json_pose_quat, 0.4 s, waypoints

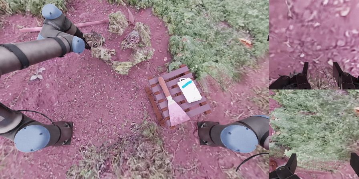R 375 -539 411, 46 0 -89, -2 -100 -1, 88. L 615 344 51, 11 -18 -98, 85 53 0, 44. Camera 86 -6 760, 26 1 -97, 0 -100 -1
{"right": {"position": [0.375, -0.539, 0.411], "rotation": [0.002, -0.971, 0.012, -0.239], "gripper": 0.088}, "left": {"position": [0.615, 0.344, 0.051], "rotation": [0.090, 0.481, 0.871, -0.052], "gripper": 0.044}}

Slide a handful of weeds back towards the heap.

{"left": {"position": [0.622, 0.333, 0.075], "rotation": [0.089, 0.481, 0.871, -0.052]}}
